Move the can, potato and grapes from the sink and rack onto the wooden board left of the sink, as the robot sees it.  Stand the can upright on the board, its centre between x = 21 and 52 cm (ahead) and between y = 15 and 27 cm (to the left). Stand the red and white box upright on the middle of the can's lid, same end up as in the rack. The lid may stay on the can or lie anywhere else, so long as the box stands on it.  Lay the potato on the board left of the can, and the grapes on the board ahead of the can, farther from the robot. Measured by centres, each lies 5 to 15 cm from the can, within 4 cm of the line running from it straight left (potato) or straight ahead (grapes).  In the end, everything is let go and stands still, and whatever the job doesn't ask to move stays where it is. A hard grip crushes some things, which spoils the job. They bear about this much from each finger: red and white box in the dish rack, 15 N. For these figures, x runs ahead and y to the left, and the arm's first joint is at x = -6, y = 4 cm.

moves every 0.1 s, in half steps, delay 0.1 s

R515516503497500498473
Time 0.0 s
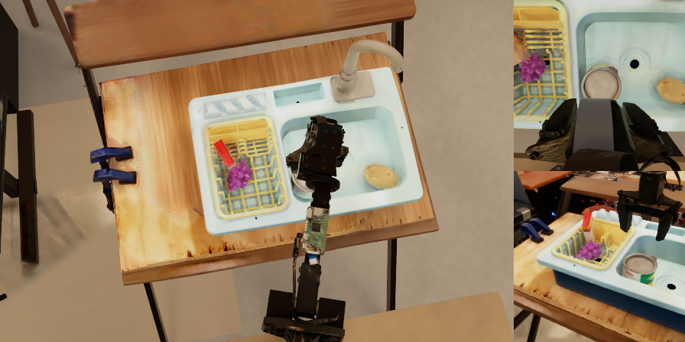C572 R527779338494600506401495485051

R526532504494498495473
R519526504494498498485
R522532504492498497500
R525534503494498495500
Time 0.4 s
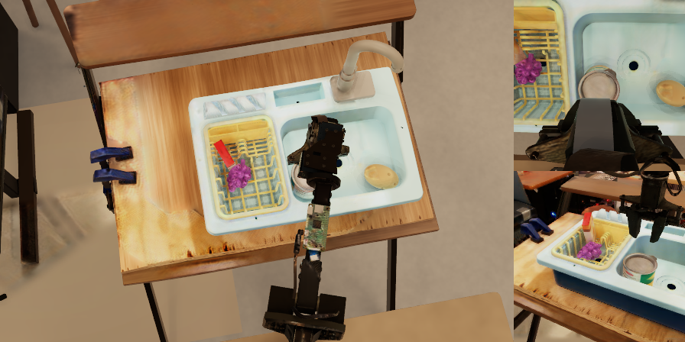C572 R528782339495600505401495485025

R525534503494498495500
R522530501494498498500
R517528500494500498500
R514520498
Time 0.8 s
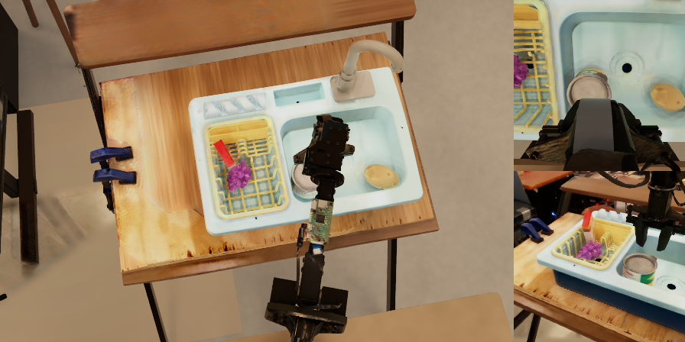C572 R531786340497600504401497485025

R510520497
R510522497
R510524497494498498500
R509524494492498497500
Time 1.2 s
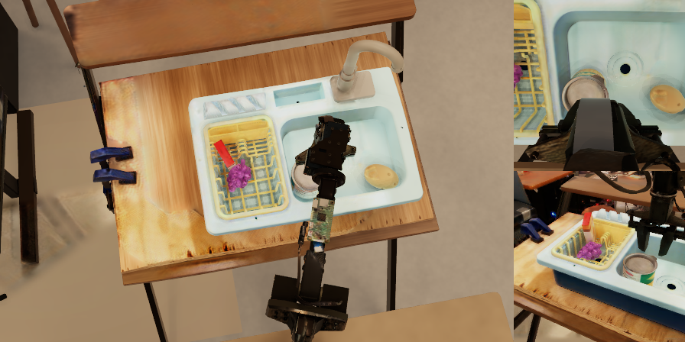C572 R532788341497600503401498485025

R508522496494498498500
R505516496
R505512496
R505510496
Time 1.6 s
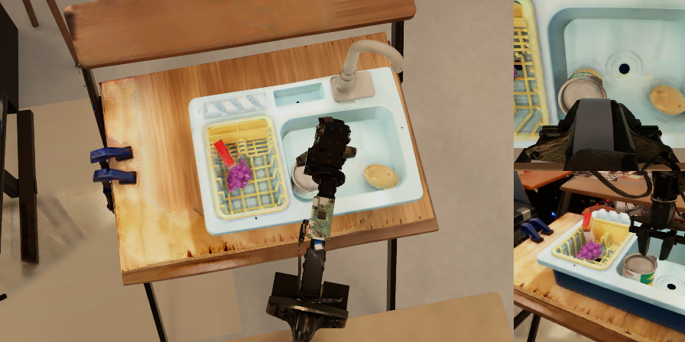C572 R532790341498600502401498485025

R505510496
R505510496
R505508496
R503504500
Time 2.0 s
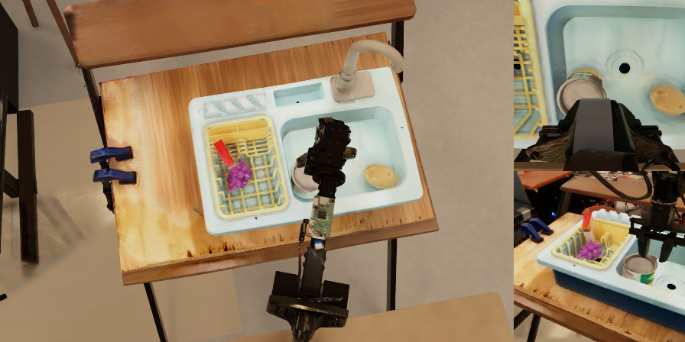C572 R533791340498600501401498485025

hold
hold
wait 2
R504512501
R507524500500502500500
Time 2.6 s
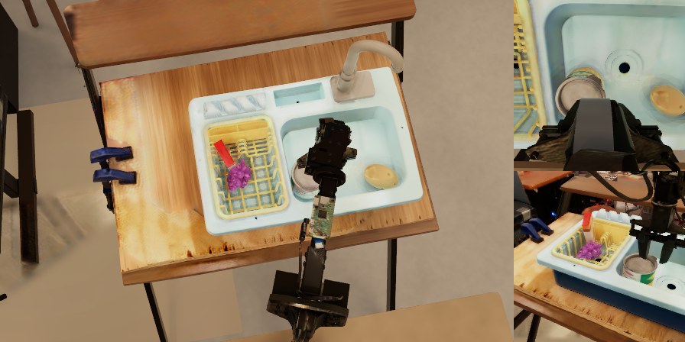C572 R533791340498600501401498484025

R504530498
R501530498
R500520497
R500512497
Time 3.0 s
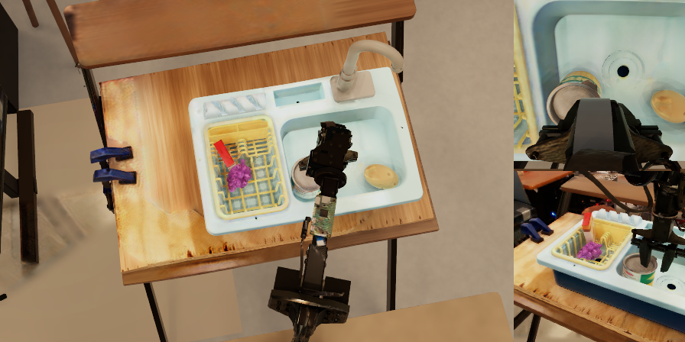C572 R534796341498600501401499485025

R498508499
R498506499
R498506499499502502476
R498504499499502502476
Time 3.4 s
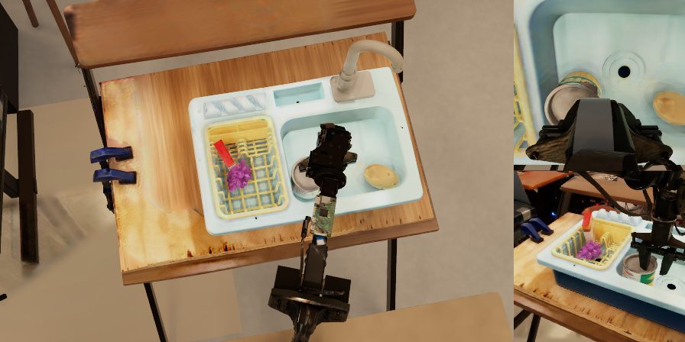C572 R534798340498600500401498485018

R498502499500502500488
R500500500500502500492
R498502499499502502492
R498502499499502502492
R500486500
R500472500
R500460500503500500493
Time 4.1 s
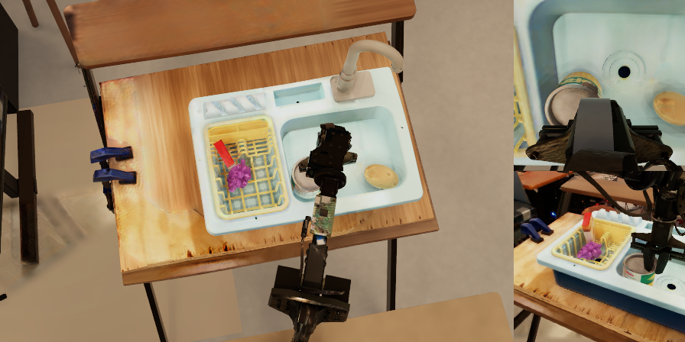C572 R534798340498600500401498485008

R502446501
R500446503
R499450504
R500464503
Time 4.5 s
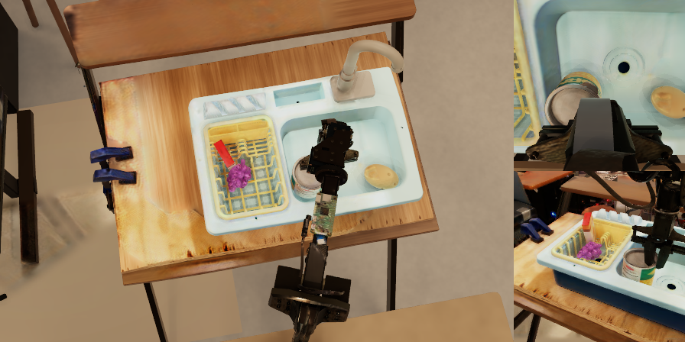C572 R534794340497600497401497485008

R499472502506500499493
R500474500
R500474500
R500476500
R500476500
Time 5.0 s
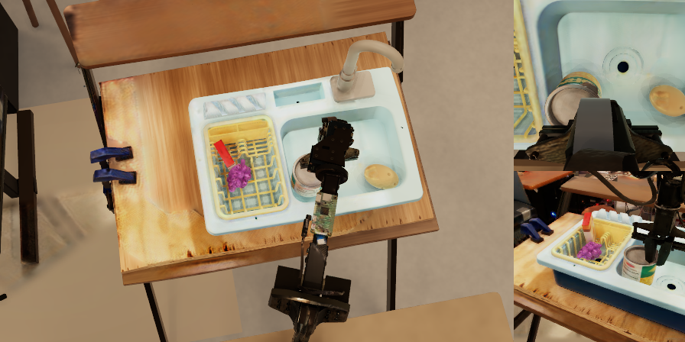C572 R534792340498600497401497485008

R500482500
R500490500
R500496500
hold
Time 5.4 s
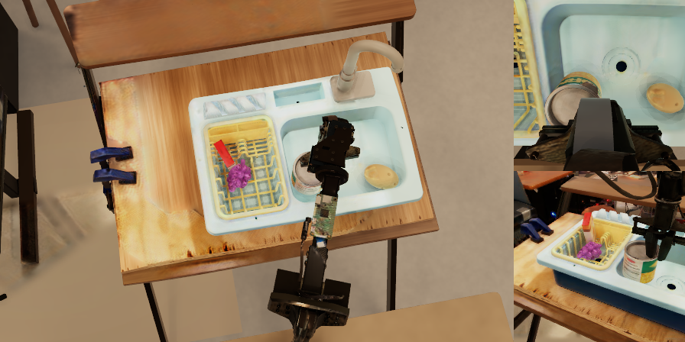C572 R534790340498600499401498485008

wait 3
R500478500
R498454499
R487444498503494500493
R472444494503490500493
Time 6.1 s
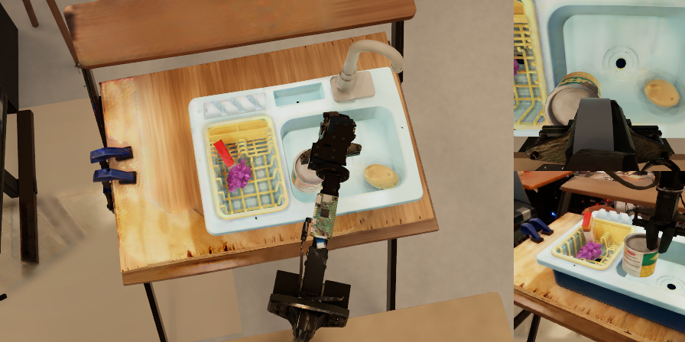C572 R534784340498600499401498485008

R451462486503476500493
R437478484503462500493
R421490482501456498493
R415500481500456500493
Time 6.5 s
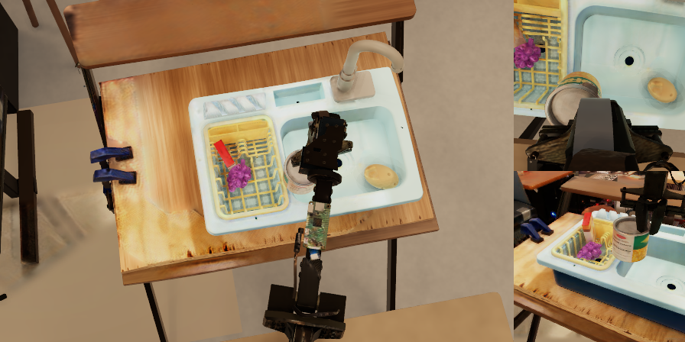C572 R528777337498600500404498472008

R411502483500454500493
R411500483500454500493
R409500486501454498493
R409504486501454498493
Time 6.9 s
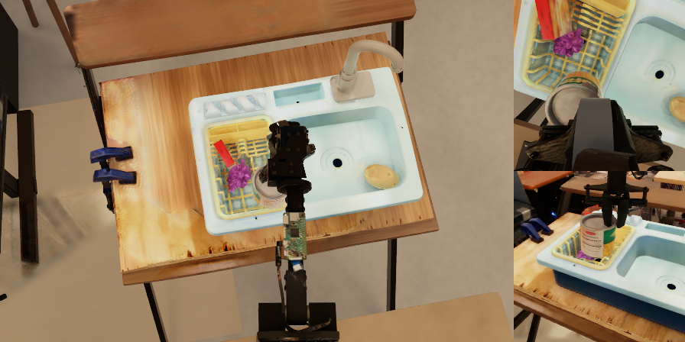C572 R513777333498600498415497448008

R408504487503454500493
R408504490500452500493
R410504491500452500493
R409506493500454500493
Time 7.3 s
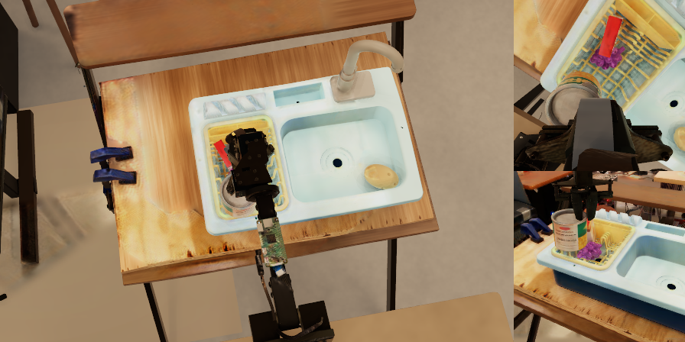C572 R498777331498600498432497427008

R409508496498454499493
R408508497498454499493
R408518500497454498493
R410524499495454496493
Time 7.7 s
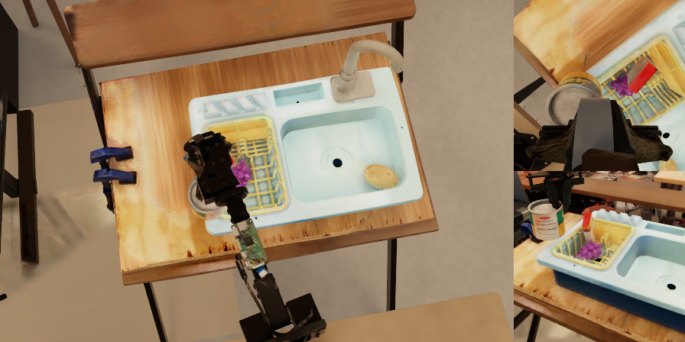C572 R484774330497600501454500411008

R420538499495458496493
R430552498495464496493
R451572499495478496493
R468584499497490498493
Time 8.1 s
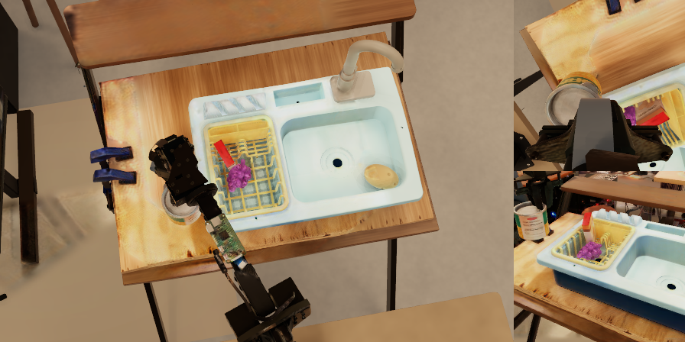C572 R472779330498600500475500403008

R485590497495494496493
R491586496494496495493
R492566494496496495493
R492558494495496496493
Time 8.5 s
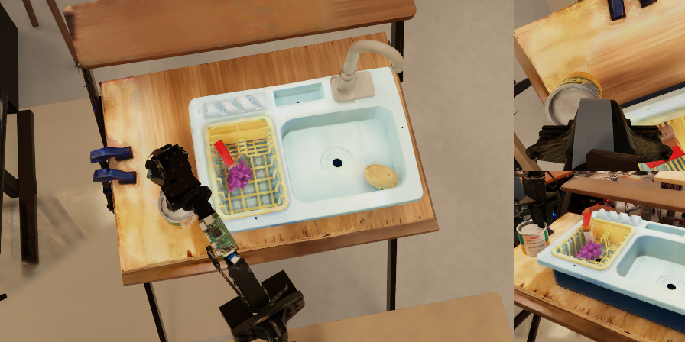C572 R470791331498600500477500403008

R494552495495496496493
R492550494497496498493
R492546494
R494540495495496496493
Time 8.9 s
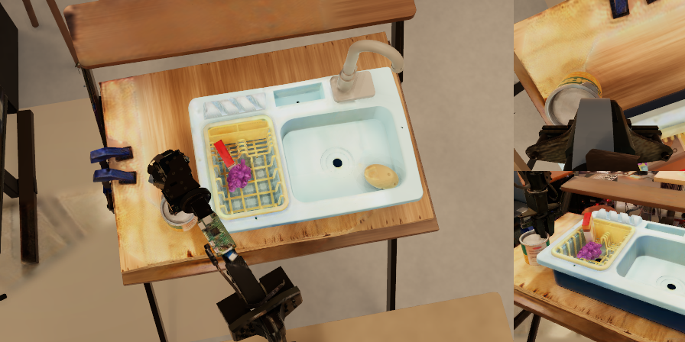C572 R469797331498600501477500403008

R494536495495496496493
R494536495
R495536494
R495538494
